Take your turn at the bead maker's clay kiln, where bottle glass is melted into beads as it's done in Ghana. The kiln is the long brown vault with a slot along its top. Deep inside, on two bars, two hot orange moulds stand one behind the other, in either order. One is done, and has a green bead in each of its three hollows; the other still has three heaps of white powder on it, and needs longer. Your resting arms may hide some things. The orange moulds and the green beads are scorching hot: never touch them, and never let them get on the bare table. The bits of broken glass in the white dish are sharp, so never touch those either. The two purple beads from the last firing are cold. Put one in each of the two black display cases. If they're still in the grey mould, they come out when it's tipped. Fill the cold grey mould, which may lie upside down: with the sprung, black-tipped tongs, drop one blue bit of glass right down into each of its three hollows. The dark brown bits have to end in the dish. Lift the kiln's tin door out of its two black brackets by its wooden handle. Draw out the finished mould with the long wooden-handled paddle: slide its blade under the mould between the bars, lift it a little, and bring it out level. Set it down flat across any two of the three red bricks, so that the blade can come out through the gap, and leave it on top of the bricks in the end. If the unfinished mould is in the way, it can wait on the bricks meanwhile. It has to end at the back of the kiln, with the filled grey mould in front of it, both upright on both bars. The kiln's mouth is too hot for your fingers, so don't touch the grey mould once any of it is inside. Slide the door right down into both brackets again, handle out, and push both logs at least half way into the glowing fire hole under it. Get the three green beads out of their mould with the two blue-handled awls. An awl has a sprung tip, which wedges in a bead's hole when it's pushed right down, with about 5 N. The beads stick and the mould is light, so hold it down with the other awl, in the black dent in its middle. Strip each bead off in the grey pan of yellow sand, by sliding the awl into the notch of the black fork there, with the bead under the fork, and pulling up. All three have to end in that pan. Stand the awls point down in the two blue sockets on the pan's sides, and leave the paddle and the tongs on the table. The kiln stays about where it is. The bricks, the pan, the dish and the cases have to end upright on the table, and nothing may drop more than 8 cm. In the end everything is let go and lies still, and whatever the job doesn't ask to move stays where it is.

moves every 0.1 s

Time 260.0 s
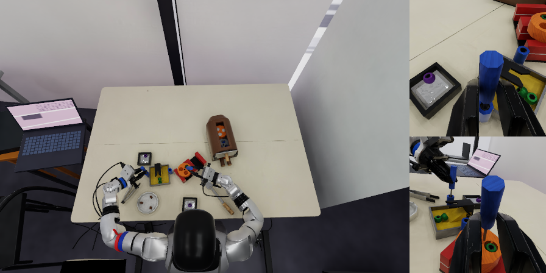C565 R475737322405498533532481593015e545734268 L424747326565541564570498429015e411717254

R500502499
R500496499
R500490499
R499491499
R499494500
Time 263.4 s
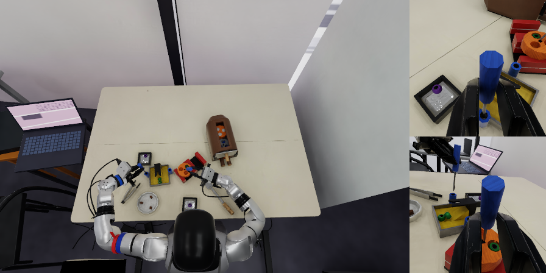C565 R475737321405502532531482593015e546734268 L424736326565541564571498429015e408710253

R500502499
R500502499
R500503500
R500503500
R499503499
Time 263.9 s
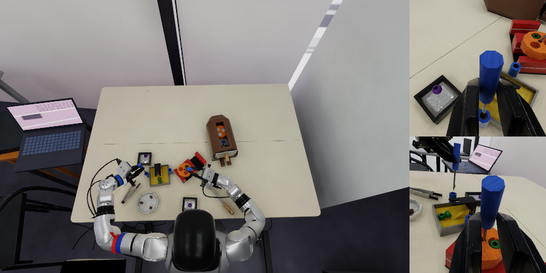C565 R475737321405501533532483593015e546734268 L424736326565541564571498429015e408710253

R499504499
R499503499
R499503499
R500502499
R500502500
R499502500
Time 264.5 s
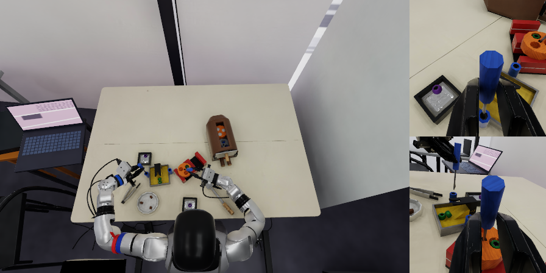C565 R475738321405501533532483593015e546734268 L424736326565541564571498429015e408710253

R500502500
hold
hold
L512496503
R500502500 L525493506499499500490
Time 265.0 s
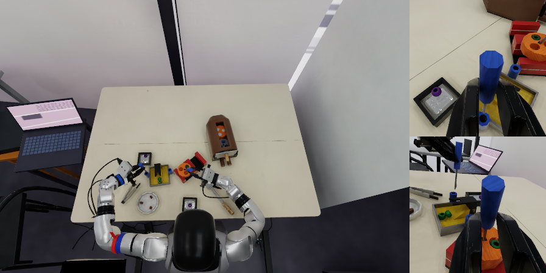C565 R475738321405501532532482593015e546734268 L425736326565541564571499429015e408710253

L536491507498503500490
R500502500 L540492506498507500490
L541495506498510500490
R500502500 L541500504497511500490
R500502500 L540502505497511501490
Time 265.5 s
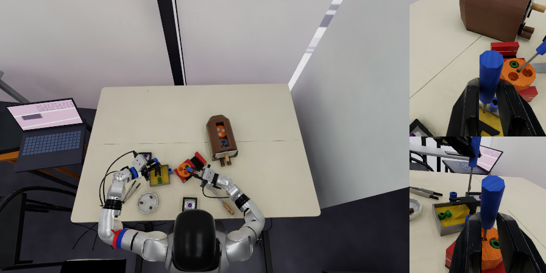C565 R475738321405501532531482593015e546734268 L445729330573539555561499420015e410710259

R500502500 L539503505497511502490
R500502500 L539504506498509502490
R500502500 L539504506498507502490
L539505505498504502490
L537505505498503502490
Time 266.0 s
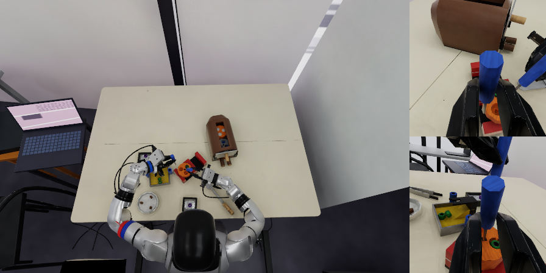C565 R475738321405501532531482593015e546734268 L464728332580540545550498414015e415713268

L533507503
L529507503
L521509501500500501490
L516509500
L509506499
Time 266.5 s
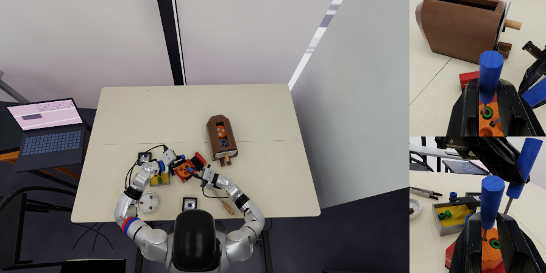C565 R475738321405500532531482593015e546734268 L474730333580541544550497413015e418716272

L505504499
L502503500
L502502500
L502502500
L502502500
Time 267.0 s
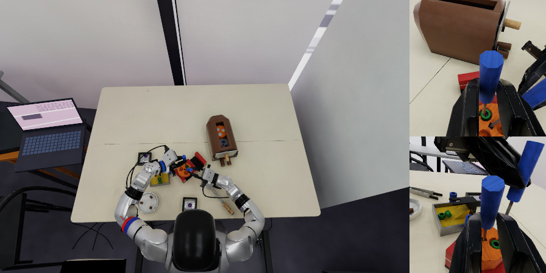C565 R475738321405500532531482593015e546734268 L475731333580541544550498413015e419716272

hold
hold
hold
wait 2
L502502500
L503505499
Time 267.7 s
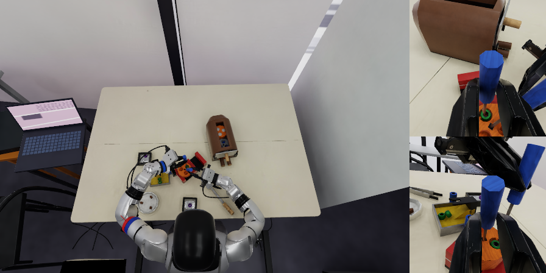C565 R475738321405500532531482593015e546734268 L475732333580541544549498413015e419716272

L504507498
L502505498
L501502499
hold
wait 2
L500504500
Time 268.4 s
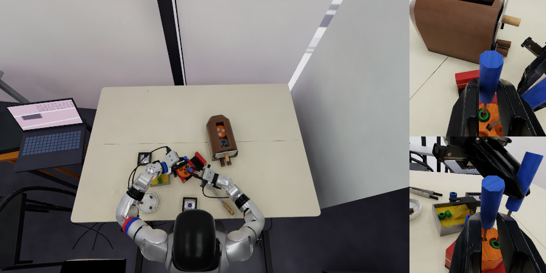C565 R475738321405500532531482593015e546734268 L476733332580542544549498413015e419717272

L500507500
L500506500
L499506501
L499507501
L499506501
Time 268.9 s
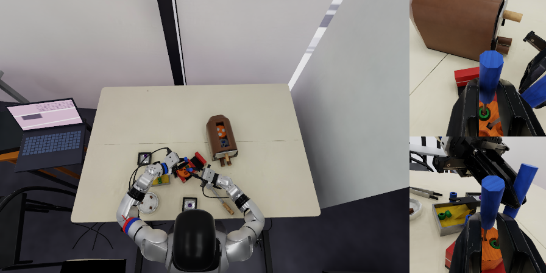C565 R475738321405500532531482593015e546734268 L476736332579541544549498413015e419719272

L499506501
L500507500
L500506501
L499506500
L499506500
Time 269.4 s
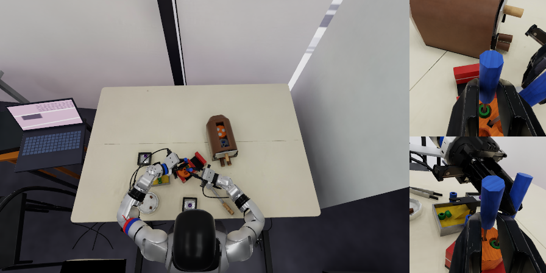C565 R475738321405500532531482593015e546734268 L476738332580541544549498413015e420720271

L498506500
L498507500
L497508499
L497510499
L500500500500500500490
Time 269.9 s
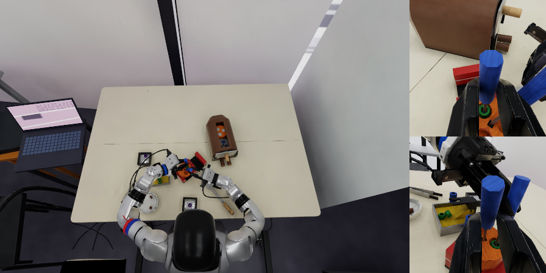C565 R475738321405500532531482593015e546734268 L476739332581539544548500412015e419721270

L500500500500500500490
hold
hold
hold
L499496500
L499491499
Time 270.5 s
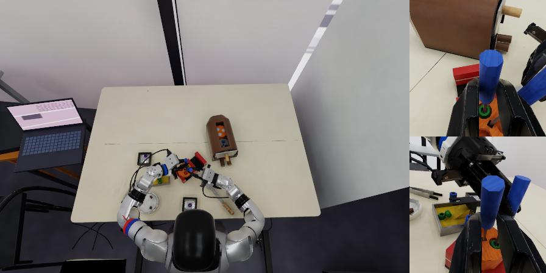C565 R475738321405500532531482593015e546734268 L476739332580540544548500412015e419720270

L500485499
L501481499
L498479498500501498490
L496480496500502498490
L486485492500504498490
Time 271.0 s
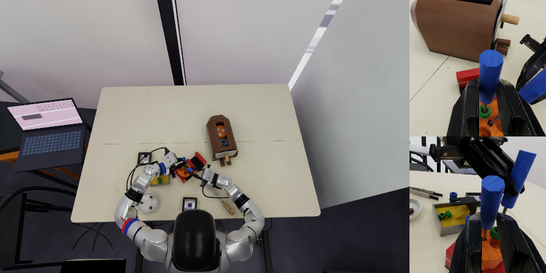C565 R475738321405500532531482593015e546734268 L474732331580541544548500412015e418717270

L479490487501506498490
L471495485501506498490
L469497484502504498490
L469499484502501498490
L470500484502499498490
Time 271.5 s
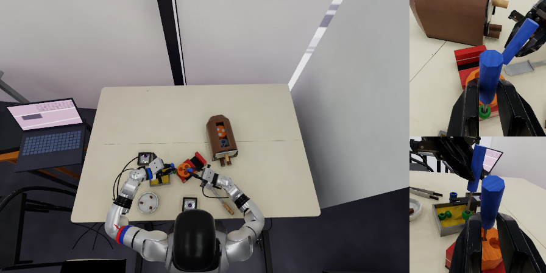C565 R475738321405500532531482593015e546734268 L460734323582541539544498410015e412714261

L473500484502497497490
L474500485503496498490
L476502487503495498490
L479501491504495498490
L484500494503496498490
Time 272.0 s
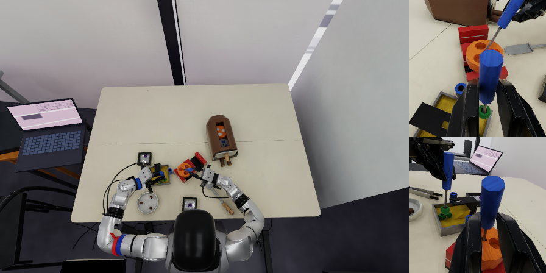C565 R475738321405500532531482593015e546734268 L449739316580540545550498413015e409713250

L485499500503496499490
L487500502502496499490
L487502503501496499490
L489504502500496500490
L490504502500497500490
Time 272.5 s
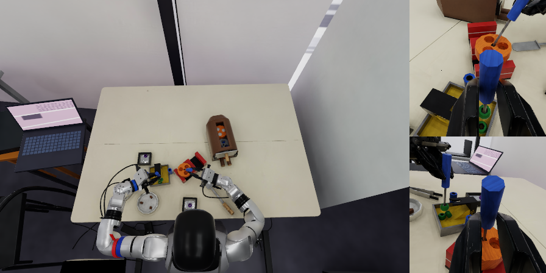C565 R475738321405500532531482593015e546734268 L444740317578539550554498416015e408713248

L490504502500497500490
L490504502500497500490
L491504501500497500490
L493503500
L495501500
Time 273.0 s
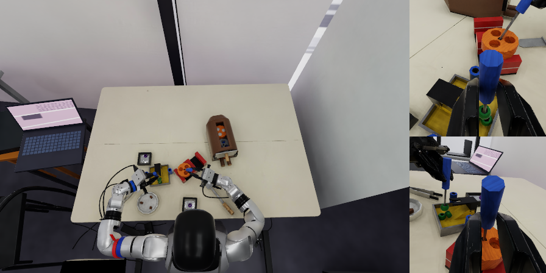C565 R475738321405500532531482593015e546734268 L441742317576539552557498418015e409714248

L497500500
L498499500
L498499500
L498499500
L498499500
hold
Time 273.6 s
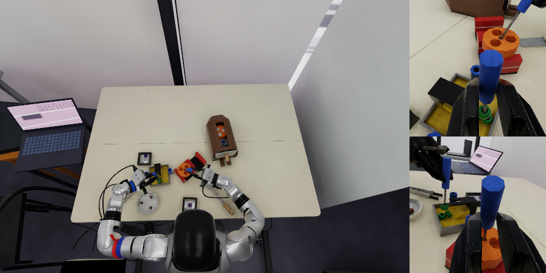C565 R475738321405500532531482593015e546734268 L441742317576539552557498418015e409714248

hold
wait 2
R501499500 L499501506
R501498500 L498502511
R502497499 L497504514
R502496499 L497507513497500501490
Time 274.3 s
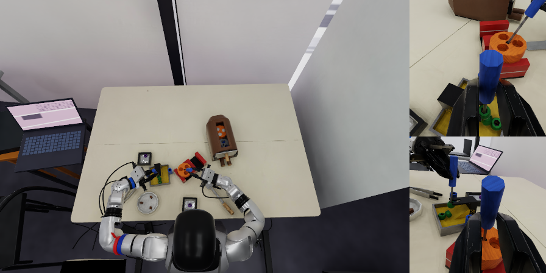C565 R475738321405501532532482593015e546734268 L440741322576538553557499418015e410716252

R503496500499501500490 L497505514
R503495500 L497505514
R502490501498501500490 L497506509
R500484502 L499506503
R493483503497501498490 L500500500
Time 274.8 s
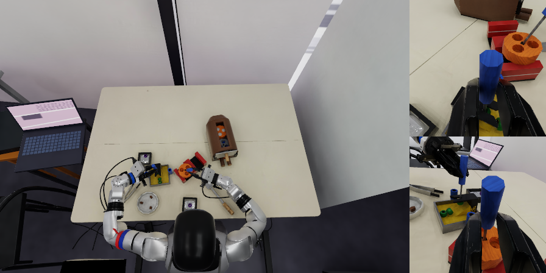C565 R475737321406506533532485594015e547733268 L439742326576539553558499418015e411717257

R487482504497501497490 L501493500
R482483504496500496490 L502487500
R479485504496500496490 L502483500
R476486503495499495490 L501480501
R475487504494500494490 L500478502501499500490
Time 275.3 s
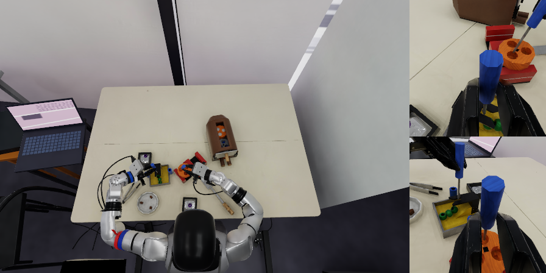C565 R468735323408520533532489594015e543728276 L439737326576540552557498418015e410714256

R474488504493500493490 L491485501500493499490
R473490505493500493490 L484489500500489499490
R472490506493500492490 L477493500500484499490
R471489507493500492490 L474494501501482499490
R474493507493501493490 L477498501502484499490
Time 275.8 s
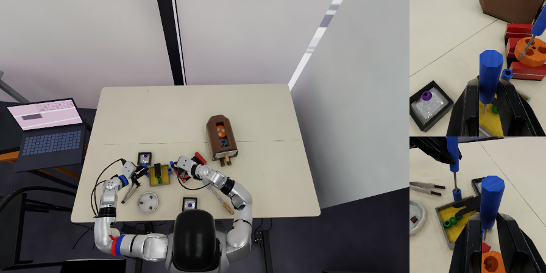C565 R456734325412538530531496595015e532722285 L429735325563542565573497432015e408710250

R476496507494501495490 L480501502503487499490
R482500506497501498490 L487501503503491499490
R487501505499500499490 L493501503502494499490
R492502503 L497501502501497499490
R493500503503499503490
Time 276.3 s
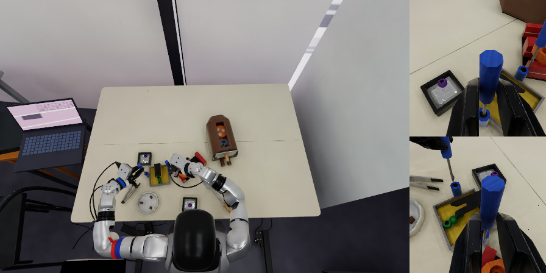C565 R452740327416547528532501595015e525719287 L424736326555541573580498440015e408710248

R493494502503499504490
R494490501503499504490
R495490500503499503490
R495489500503499503490
R495490500503499503490
R495490500502499503490
R495490500502499503490
R496491500502499503490
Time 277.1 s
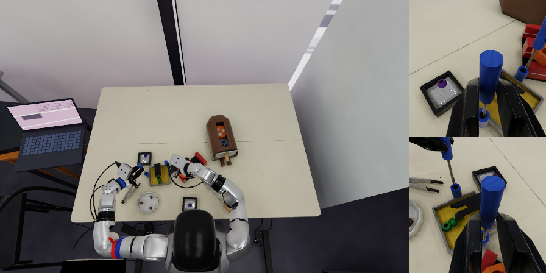C565 R451740327415545528532501595015e524720287 L424737326555540573580498440015e408711248

R497493500
R498495500
R500497501
hold
hold
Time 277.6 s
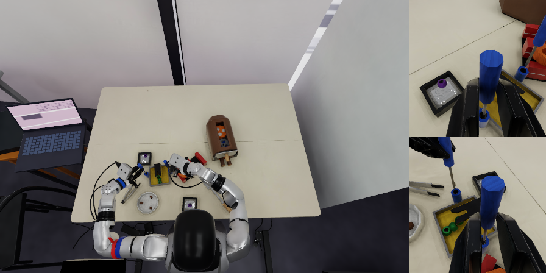C565 R450738327414543528531500595015e524720287 L424736326555540573580498440015e408711248

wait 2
R499502500 L500502500
R498504499499500499490 L500504500
R498504499 L499504500
R499504499 L499504499
R500504499 L499504499
R500503499 L500504499
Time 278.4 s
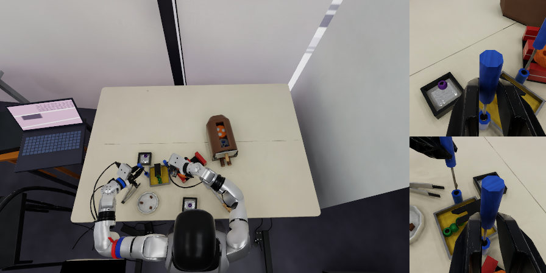C565 R449738327414543528531500595015e524720287 L424736326556538574580498441015e408712248

R500506499 L500507499
R500509500 L500510499
R500508500 L500509499
R500509500 L499508499
R500509500 L500509499
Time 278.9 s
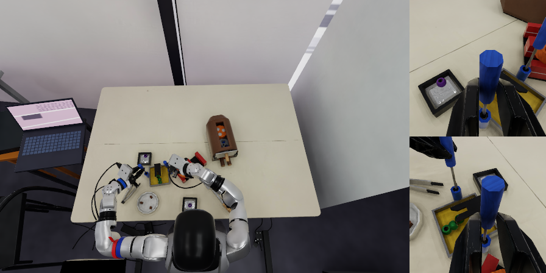C565 R449741327415544528531500595015e523720287 L424739326555539574581497441015e408713248

R500508500 L500508499
R500508500 L500508500
R500509499 L500509500
R500508499 L500509499
R500508500 L500509499
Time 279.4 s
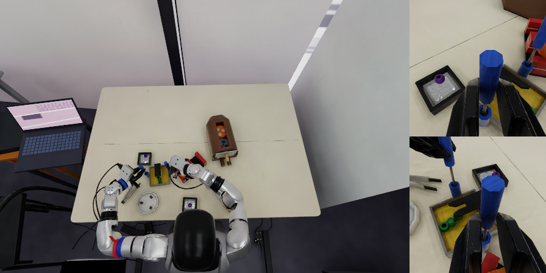C565 R450744327415544528532500595015e523722286 L424742326556539573580497441015e409715248

R500509500 L500509500
R500508499 L500508500
R500508499 L500508500
R500509499 L500509500
R500508499 L500507500
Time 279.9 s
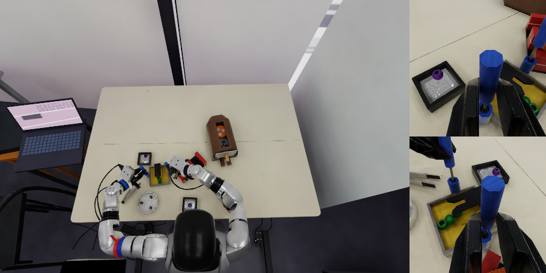C565 R450747328415544528532500595015e523723286 L424745326556539573580497441015e409717249

R500505499 L500504499
R500503499 L501502499
R500503499
R500502500
hold
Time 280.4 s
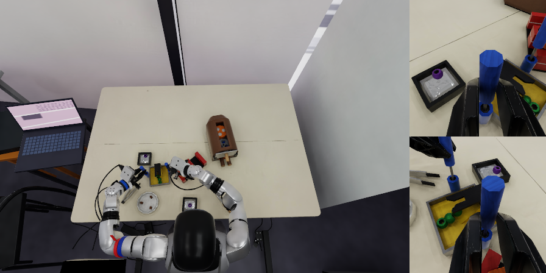C565 R450748327415544528532500595015e523723285 L424746326555539573580497441015e409717249

hold
hold
hold
hold
R500500500500500500538 L500501500500501500539
R500500500500500500538 L500501500500501500539
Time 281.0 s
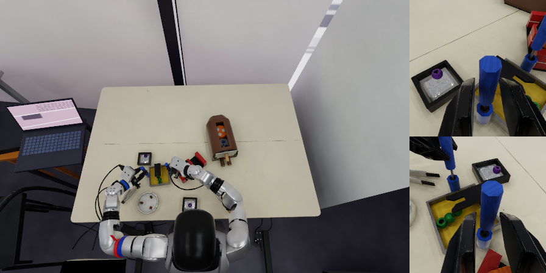C565 R450748327415544528532500595032e523723285 L424746326555540573580498440033e410717249

R500500500500500500529 L499500500500500500529
R500500500500500500509 L499500500500500500510
hold
hold
hold
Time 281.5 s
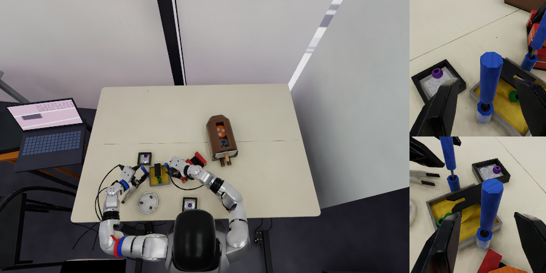C565 R450748327415544528532500595051e524723285 L424746326556540573580498440052e409717248

R512495496 L492496489
R524490492 L483493477
R533485486500501500500 L481489464502497500500
R535483482 L485484461504494499500
R539485476499503501500 L491483456505490499500
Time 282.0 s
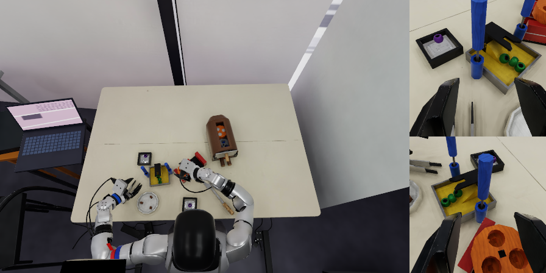C565 R463745323416545530534500594051e536724282 L415749309550545574584496445052e409711235

R542487473499505502500 L495480457507487499500
R537488473500505502500 L498480461508487500500
R532488477501505502500 L498482467507489501500
R524490483501504501500 L498487475505492501500
R519492487501503501500 L498494479503494501500
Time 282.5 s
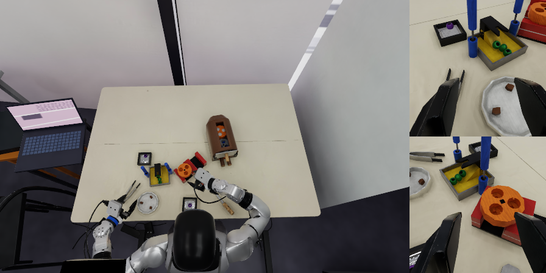C565 R478742313418545537541500591051e551726272 L413744292536540584592498461052e414706216

R522493486500504501500 L499497488501497501500
R529495484500505501500 L500499493
R527494485500504501500 L500500496
R520492488501503501500 L499501497
R509493494e506500489 L498502497
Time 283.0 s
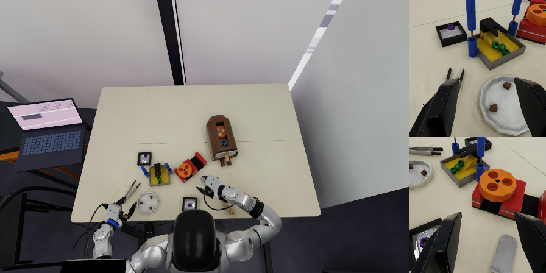C565 R488740307421544542546500589051e559724263 L413743290535539585592499462052e416705213

R504496497e501503495 L498502497
R502499500 L498502497
R503502500 L498502497
R502502500 L499501498
R502502500
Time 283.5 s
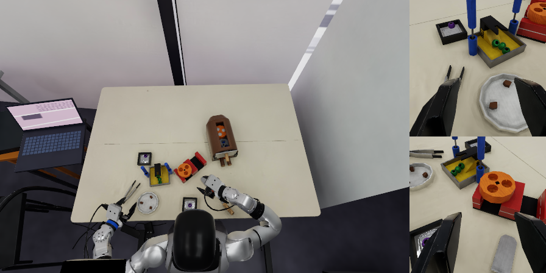C565 R489739307420544542547500588051e559724262 L413743290535540585593499463052e416705213

R502502500
hold
hold
hold
hold
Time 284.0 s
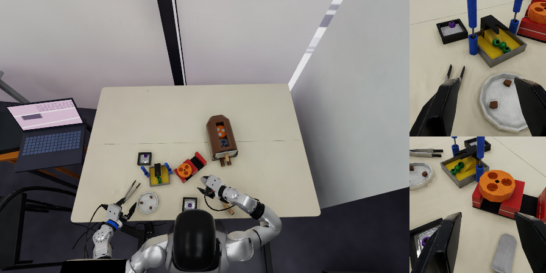C565 R489740307421544542547501588051e559725262 L413743290534540585593499463052e416705213

hold
hold
hold
hold
hold
